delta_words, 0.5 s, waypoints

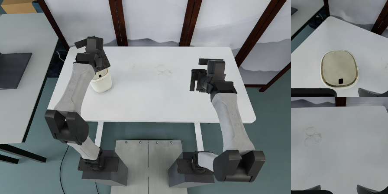R 259 664 455, 4 69 72, 100 0 -5, 74. L -261 634 554, -37 66 66, 87 0 49, 74. Camera 869, -1 86 52, 100 2 0

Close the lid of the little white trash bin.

R right 0 L right 5 down 5 near 22 tipleft 1
